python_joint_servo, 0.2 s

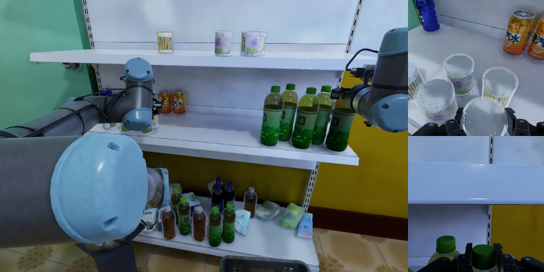R joints 121 -85 93 -4 107 2, 546 -88 753, 97 24 -7, 24 -97 0, 31. L joints -54 -37 -147 -40 98 -187, 309 591 620, 50 53 -69, 73 -68 0, 58. Camera -292 -57 908, 78 48 -40, 52 -86 -1
right.servo_j([2.114, -1.483, 1.623, -0.067, 1.866, 0.026])
right.gripper.move(0.031)
left.servo_j([-0.943, -0.648, -2.558, -0.705, 1.709, -3.269])
left.gripper.move(0.058)

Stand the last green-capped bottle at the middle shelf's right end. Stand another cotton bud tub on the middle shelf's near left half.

right.servo_j([2.112, -1.479, 1.624, -0.067, 1.864, 0.025])
right.gripper.move(0.000)
left.servo_j([-0.943, -0.649, -2.558, -0.703, 1.709, -3.268])
left.gripper.move(0.018)
